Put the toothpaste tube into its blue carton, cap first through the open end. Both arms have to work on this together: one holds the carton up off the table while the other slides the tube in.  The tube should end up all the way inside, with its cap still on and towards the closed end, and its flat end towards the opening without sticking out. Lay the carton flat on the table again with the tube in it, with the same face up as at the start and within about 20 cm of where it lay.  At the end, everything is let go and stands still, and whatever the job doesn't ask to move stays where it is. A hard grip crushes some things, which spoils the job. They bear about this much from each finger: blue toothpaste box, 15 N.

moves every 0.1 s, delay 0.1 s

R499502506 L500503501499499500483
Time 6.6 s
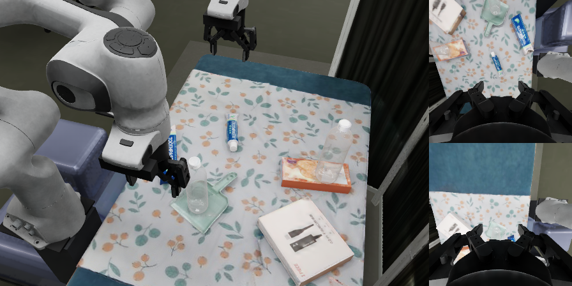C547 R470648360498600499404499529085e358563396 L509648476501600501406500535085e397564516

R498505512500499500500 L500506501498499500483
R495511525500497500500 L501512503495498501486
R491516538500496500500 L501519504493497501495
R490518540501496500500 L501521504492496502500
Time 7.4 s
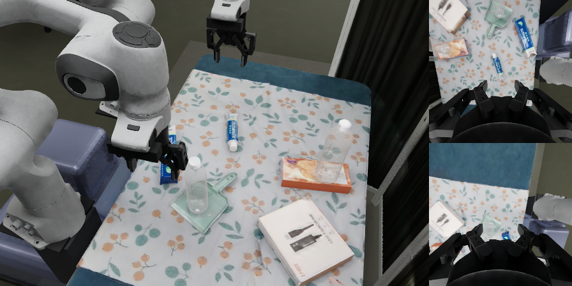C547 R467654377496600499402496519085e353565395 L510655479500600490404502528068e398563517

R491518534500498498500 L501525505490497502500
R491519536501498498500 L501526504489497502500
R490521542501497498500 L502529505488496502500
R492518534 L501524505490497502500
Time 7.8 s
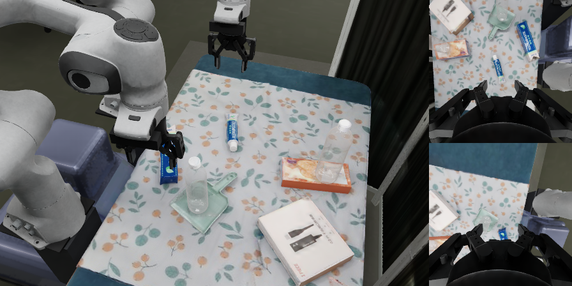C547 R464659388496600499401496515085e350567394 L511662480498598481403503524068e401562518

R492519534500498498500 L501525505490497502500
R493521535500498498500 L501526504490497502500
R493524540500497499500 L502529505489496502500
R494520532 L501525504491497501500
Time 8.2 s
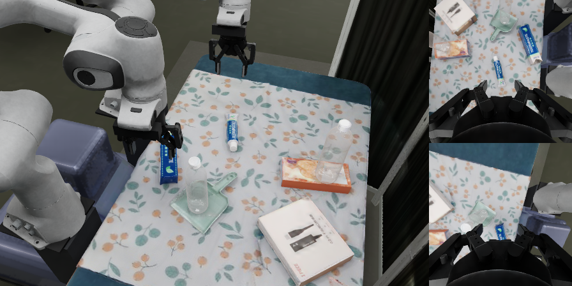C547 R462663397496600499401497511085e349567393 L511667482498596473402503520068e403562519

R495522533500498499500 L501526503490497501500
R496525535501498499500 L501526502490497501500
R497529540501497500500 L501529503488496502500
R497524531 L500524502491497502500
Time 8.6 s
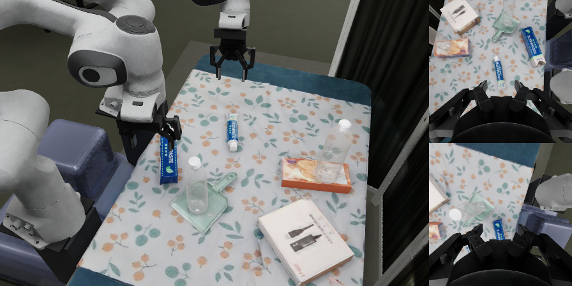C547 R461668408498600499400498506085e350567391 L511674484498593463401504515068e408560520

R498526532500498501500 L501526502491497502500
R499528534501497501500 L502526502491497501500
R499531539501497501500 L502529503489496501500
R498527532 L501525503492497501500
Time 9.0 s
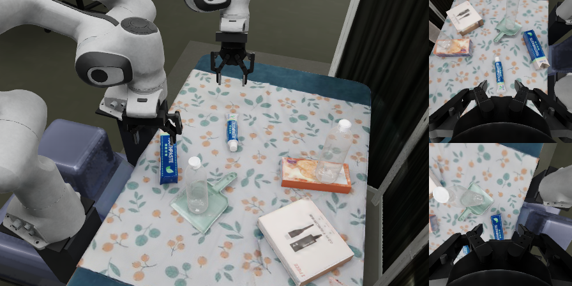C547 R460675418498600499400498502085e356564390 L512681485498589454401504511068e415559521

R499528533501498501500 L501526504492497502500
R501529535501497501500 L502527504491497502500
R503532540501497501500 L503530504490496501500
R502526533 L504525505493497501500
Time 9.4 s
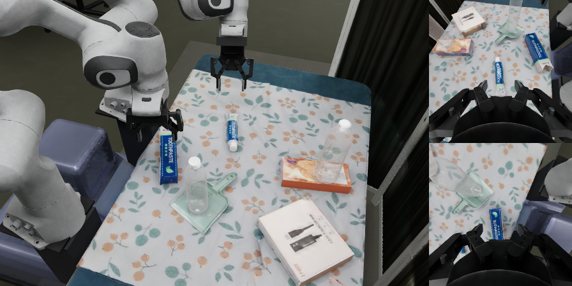C547 R460682426499600498400498497085e365560391 L512687486499583445400503506068e423558521

R502528535501498502500 L505526507494497501500e543495484
R503529538502498502500 L506526507493497501500
R503531541502497502500 L506528507492497502500
R502527535501498502500 L504524506493499502500
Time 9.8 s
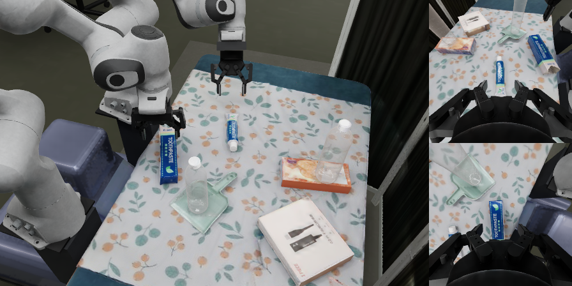C547 R461689436498600499400498493085e376558394 L512693488502578438400503501068e432557519

R502526532501498503500 L504521506495499502500
R503523527 L505518504495499502500
R504521524500499501500 L505515503495499502500
R504519521500499501500 L504513502496500501500
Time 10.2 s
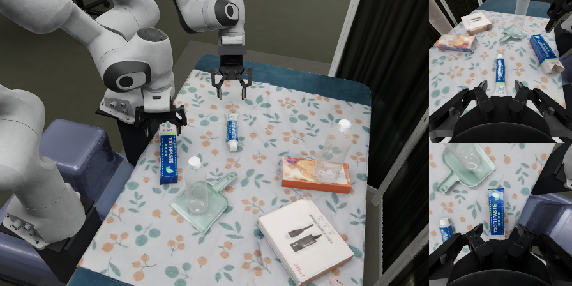C547 R460694443497600499401497490085e385556397 L513698489502575434400501499068e441557515

R504517518 L503512502497500501500
R503515515 L503510501497500501500
R503511511 L502508501
R503510510500500501500 L502507501
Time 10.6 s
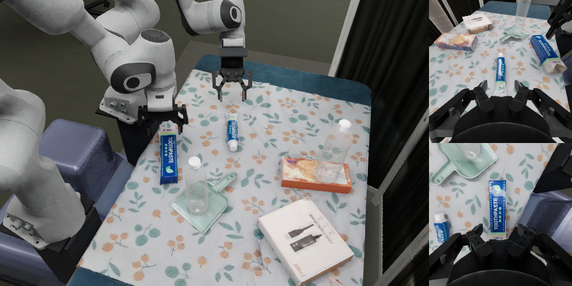C547 R461698448496600499401496489085e393556398 L513701490502574432400500498068e448557511

R503509509 L502506500497500500500
R503510510 L502506500497500500500
R502510510501500500500 L501507500497499500500
R502510509 L501506501
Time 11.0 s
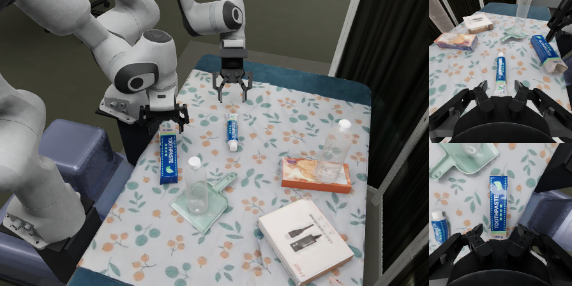C547 R461700450496600499401496488085e397557399 L513702490502572431400500497068e450558509

R502508506 L501505500
R502506504 L501503500
R502505503 L502502500
R502504502 L502502499
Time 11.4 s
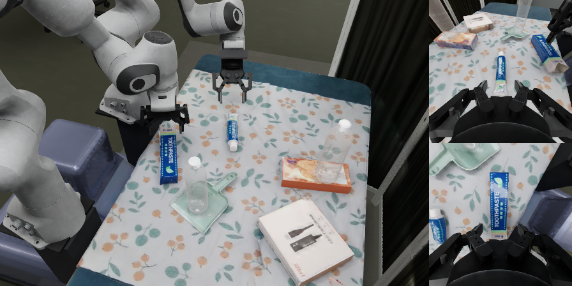C547 R461701451496600500401496487085e399557399 L513703490502572431400499497068e452558508

R501504502 L501502499
R501503502 L500502500
R500503501 L500502500
hold
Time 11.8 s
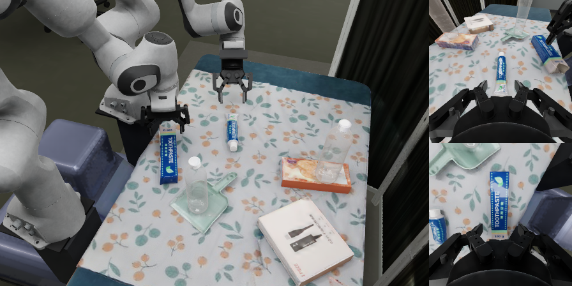C547 R461701452496600500401496488085e400557399 L514703490502571430400500497068e453558508

hold
hold
hold
hold
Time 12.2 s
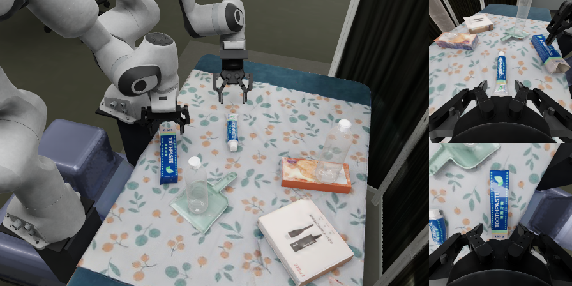C547 R461702452496600500401496488085e401557399 L514703490502571430400500497068e454559507

hold
R500505500 L500505497
R500511500 L500511495
R500520499 L499519492
R499526499 L498525491
R498528499 L498527491
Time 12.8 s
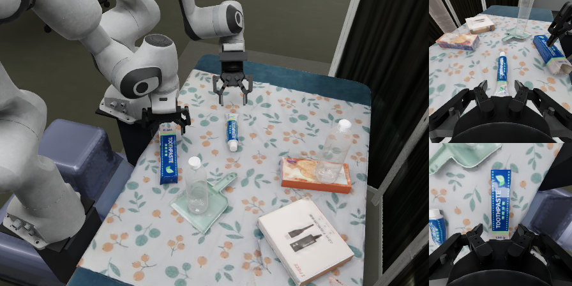C547 R462705452498600499401497487085e406558400 L514706489504570429400501495068e458560504

R497524499 L498524492
R498520498 L499521494
R499517498 L500517495
R500514498 L500515495
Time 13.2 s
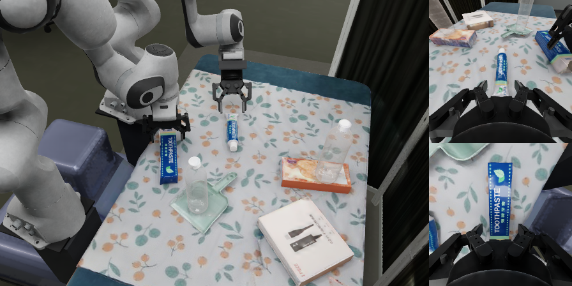C547 R461711452497600500401497487085e414560400 L514712486503571430400501496068e464563499

R500512498 L500513495
R500511499 L499512495
R500511500 L499512495
R500511500 L499511495
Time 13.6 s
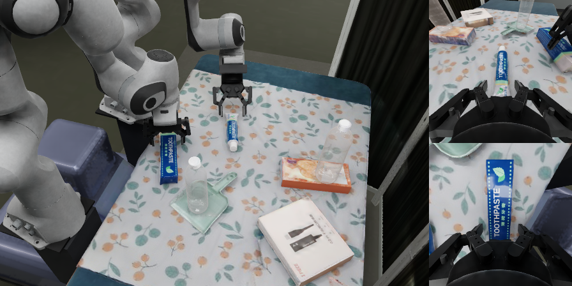C547 R461714451496600500401496488085e418561399 L514715485503571430400501496068e468565496

R500508501 L499509496
R500506500 L499507498
R501503500 L499504498
R501502500 L499503498
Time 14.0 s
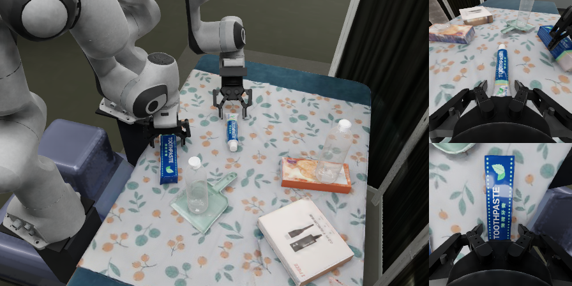C547 R461716452496600500401496488085e420562400 L514716485503571430400500496068e470566494

L499502498
L498502498
L498502499
hold
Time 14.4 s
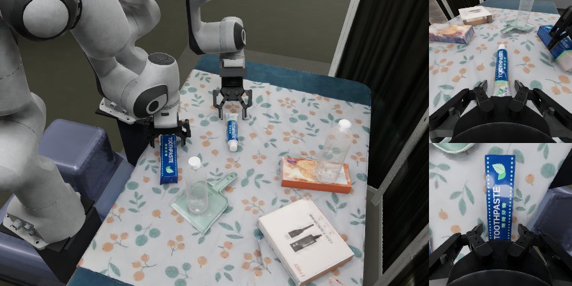C547 R461716452496600500401496488085e421562400 L514717484502571430400500497068e470566494

hold
hold
hold
hold
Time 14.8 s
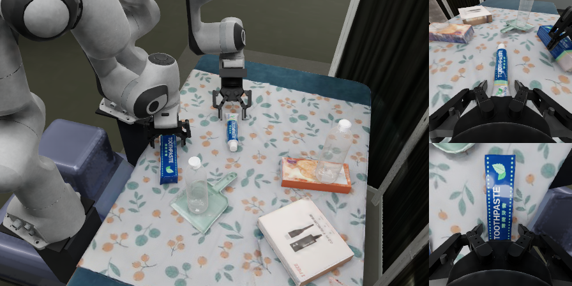C547 R461716451496600500401496488085e421562400 L514717485502571430400500497068e471566494

hold
hold
R500500500500500500466 L500500500500500500460
R500500500500500500466 L500500500500500500460
R500500500500500500470 L500500500500500500460
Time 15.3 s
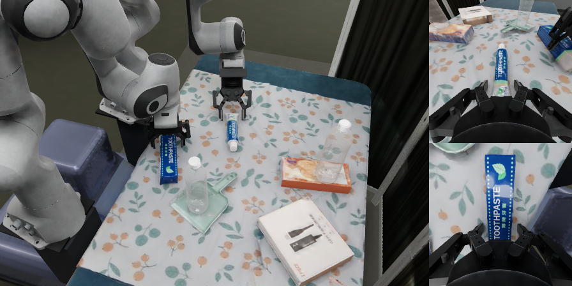C547 R461716451496600500401496488076e421562400 L514717484502571430400500497060e471566494

R500500500500500500480 L500500500500500500460
R500500500500500500489 L500500500500500500460
L500500500500500500462
L500500500500500500467
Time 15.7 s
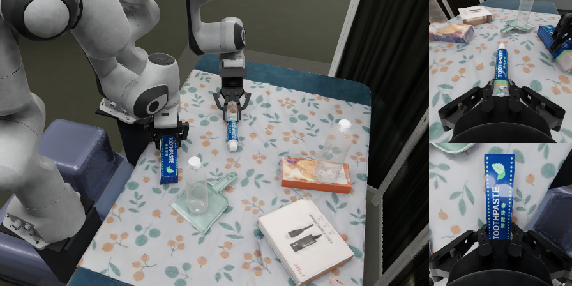C547 R461716451496600500401496488051e421562400 L514717485502571430400500497033e471566494

L500500500500500500467
L500500500500500500467
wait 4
R500494500 L500496501
R500488500 L500493501
R503474500 L500482503
R506460499 L501472505
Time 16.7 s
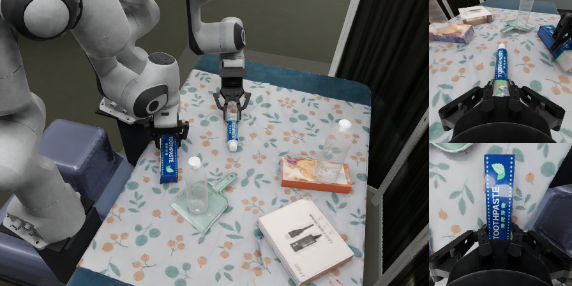C547 R461715453495600502401496490051e418561400 L514717485502571430400500497033e469565495

R517453497499499499500 L501461505501500500490
R527450497 L501453504
R536460499499499499500 L500451499502499500490
R540470501500500501500 L499452495502499500490
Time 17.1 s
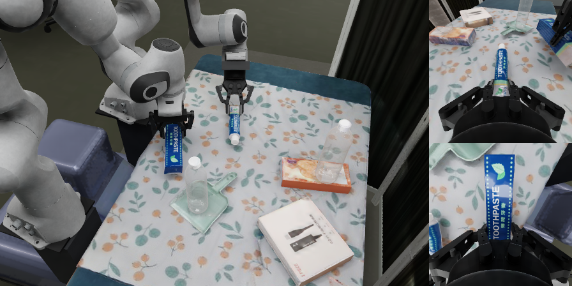C547 R469703455498600502400498491051e411559399 L516708488501573432400501499033e461561501

R537481502 L498457492502500500490
R539488501502500503500 L499458490503500500490
R541492501503499503500 L500459490505501500490
R540494501503499504500 L501461489506501500490
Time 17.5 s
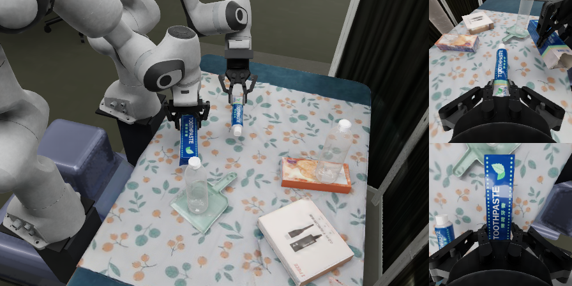C547 R480698456499600504400500494051e412559398 L518699487501576435400501500033e448557509

R540494494503499504500 L503459488507501500490
R541493488504500504500 L504459488507501500490
R537493485504500503500 L503462490507500500490
R533493478505501503500 L505462492508500499490
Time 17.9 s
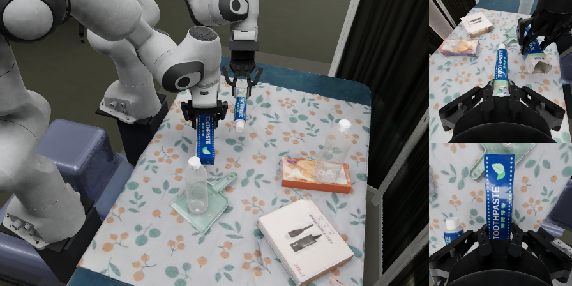C547 R495696454499600508400500497051e419561396 L521687484498581441400501504033e435556516

R529492473507501503500 L507461493509500499490
R523491472507501503500 L507463494509500499490
R520491467507501503500 L508462494509501500490
R516491464508502502500 L507462494509501500490
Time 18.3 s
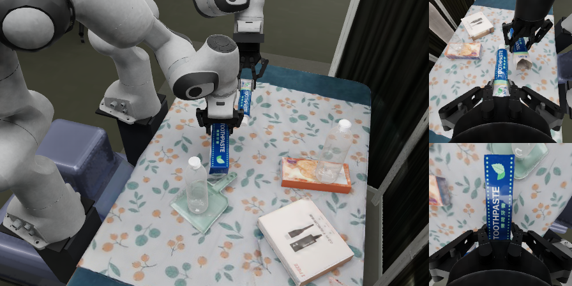C547 R505694445500599514400499501051e422562393 L524678481499586449400503507033e428557518

R513491465508501502500 L506463495509501501490
R511490462508501502500 L505464492509501501490
R510488460507501502500 L505465489509501501490
R508487463507501501500 L504468488509501501490
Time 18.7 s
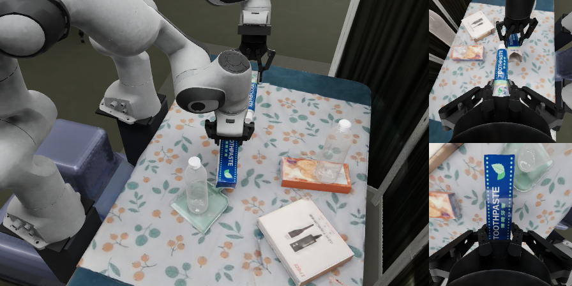C547 R510694434500598520400498506051e423562390 L527669479498589455401503510033e424557518

R508486462507501501500 L501477482508501502490
R508485463508501501500 L499485477507500502490
R507485464508501501500 L497491475507500502490
R503487477506500501500 L496495483506499502490
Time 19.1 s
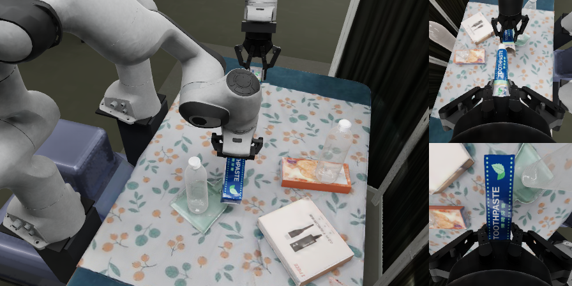C547 R515692420501596527401498511051e423562386 L528663471498592461401503512033e423557516

R502488482506499501500 L497499487504499502490
R501488487506499500500 L498502490503498501490
R501488487506499500500 L499503491503498501490
R501489487506499500500 L499503490503498501490
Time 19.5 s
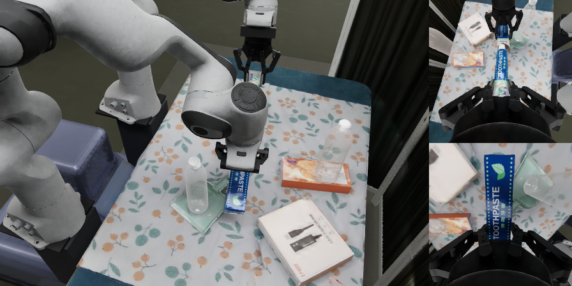C547 R518691413502595530401497514051e423562384 L527663467496593462401501514033e423556515

R500489489505498501500 L500503490502498500490
R500489492505498501500 L501502491502497500490
R499490498504498500500 L502501494502497500490
R499491499505498500500 L501501494501497500490
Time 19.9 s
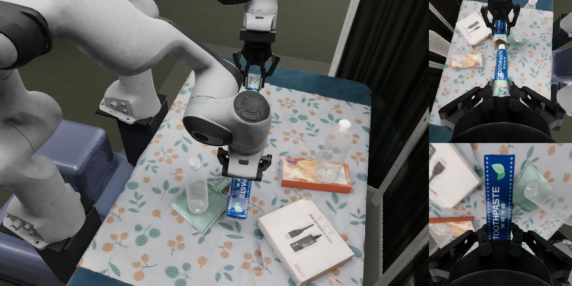C547 R519690408502595531401497515051e423562383 L527664464495593464401501514033e424556514

R499492499505497500500 L501501494501497500490
R499492497505497500500 L501501493501497500490
R500491496505498500500 L501501492501497500490
R499492498504498501500 L501500493501497500490
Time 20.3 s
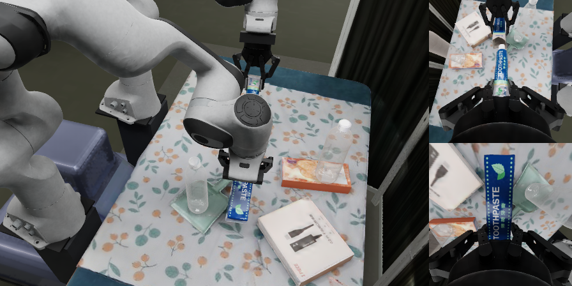C547 R519690407502595533401497516051e423562382 L527664463495593464401501514033e425556514

R498492501504497501500 L501500495500497500490
R498493504504497500500 L502499496500496500490
R498493505504496500500 L502499497500496500490
R497494505504497500500 L502499497500496500490
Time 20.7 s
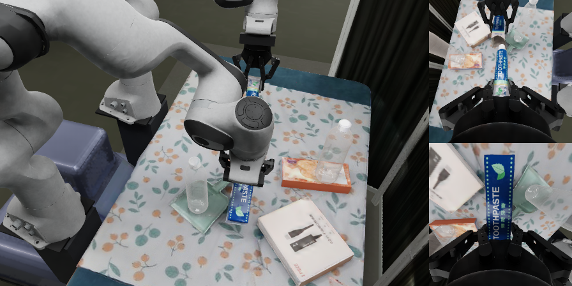C547 R520690405502594533401497516051e423562382 L527665463496593464401501514033e425556514

R497494505504497500500 L501499497
R498494504503497500500
R499495502
R499496502
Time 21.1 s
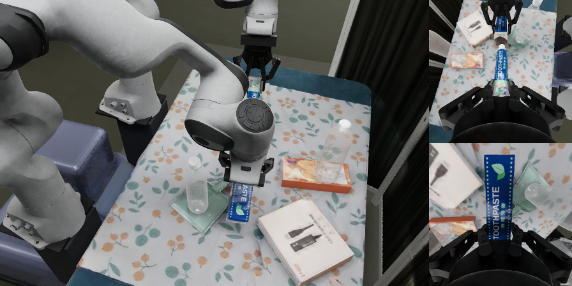C547 R519689406501593536401496513051e423562382 L527664461496593464401500511033e425556514

R499497501
R498498501
R498499501
hold
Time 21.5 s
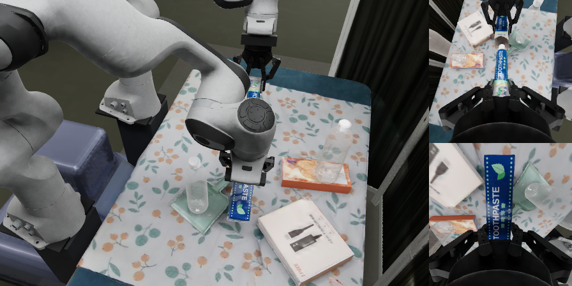C547 R520688407501593537401496513051e423562382 L527664462496593464401500511033e425556514

hold
R498501499
R498501499
R498501499
R498501499
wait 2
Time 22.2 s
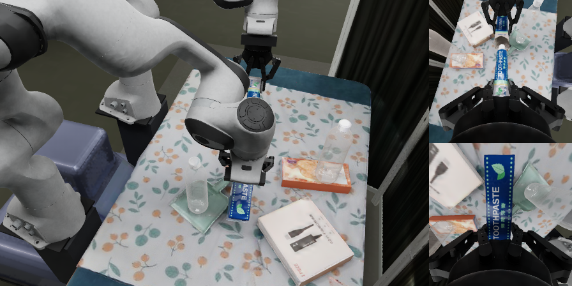C547 R519688407501593536401496513051e422562382 L527664462496593464401500511033e425556514

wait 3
L498502497
L497503493499500500490
L495505488
L495507484498498500490
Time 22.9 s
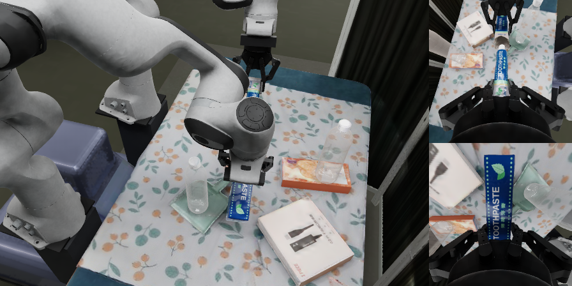C547 R519688407501593536401496513051e422561382 L527665461496593464401501512033e425556514

L495507480498498501490
L496508478498497501490
L497508477498497501490
L499509477
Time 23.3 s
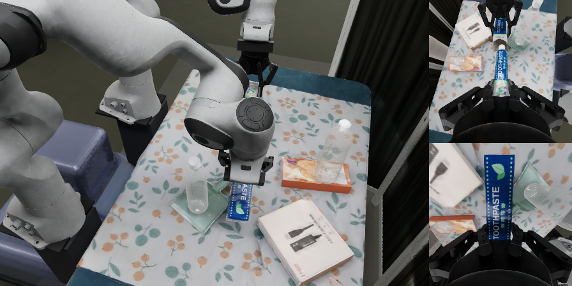C547 R519688407501593536401496513051e422561382 L525667457497593463401501512033e426556514

L499510477
L500511478
L500511479
L500511479
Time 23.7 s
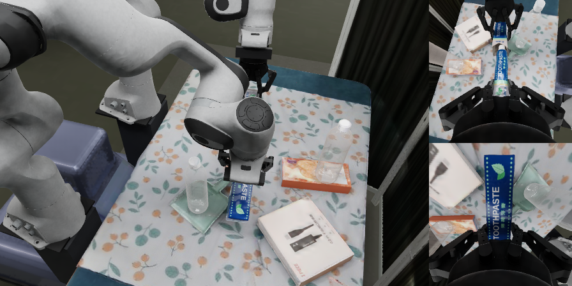C547 R519688407501593536401496513051e422561382 L524668452497593463401502511033e428556513

L500511479
L500511478
L500512476
L500512474499498502490
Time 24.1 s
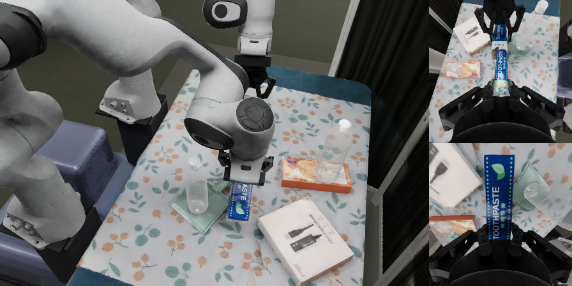C547 R519688407501593536401496513051e422561382 L523671446497593462401502511033e430556511

L499514471498498502490
L500515469497498502490
L501512475498498502490
L502512477
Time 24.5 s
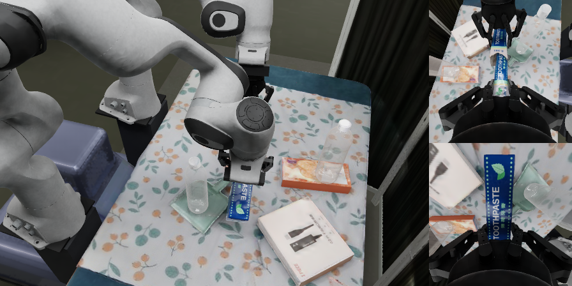C547 R519688407501593536401496513051e422561382 L522674441497592461401501510033e433555508

L504510478498499501490
L504510478
L504509480
L505508483
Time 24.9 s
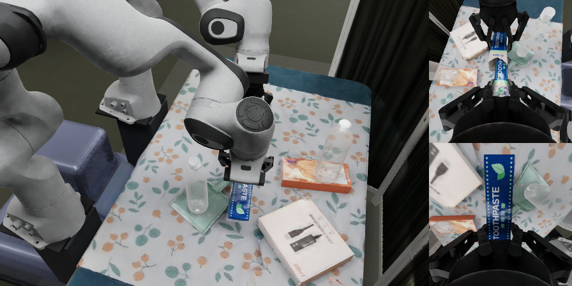C547 R519688407501593536401496513051e422561382 L521677436497592460400500509033e436555506

L505507485498501501490
L505507485
L504507484
L504507483497501500490
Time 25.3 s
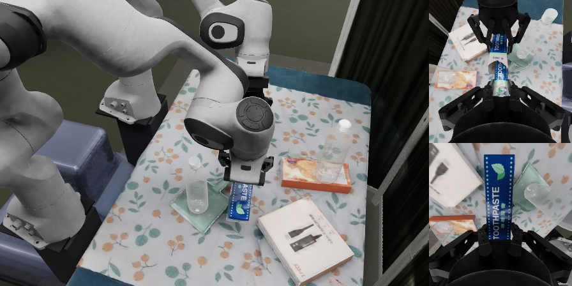C547 R519688406501593536401496513051e422561382 L521678434496591460400500509033e437556504

L504507485
L504506488
L505505490
L505503491
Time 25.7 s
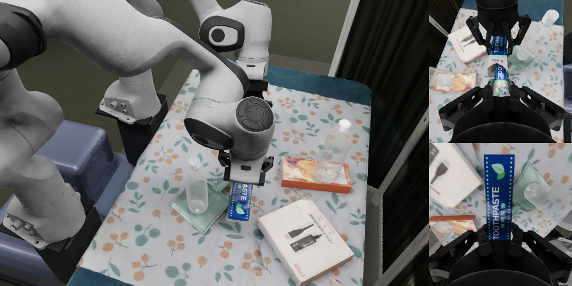C547 R519688406501593536401496513051e422561382 L521679432496591459400500509033e438556503

L505503492
L505503493
L504503496
L503502499
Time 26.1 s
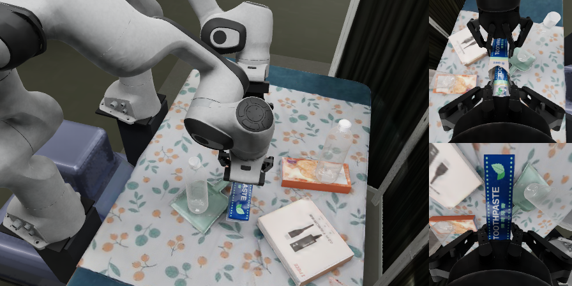C547 R519688406501593536401496513051e422561382 L521679430496590457401500510033e439556501

hold
hold
L500499502
hold
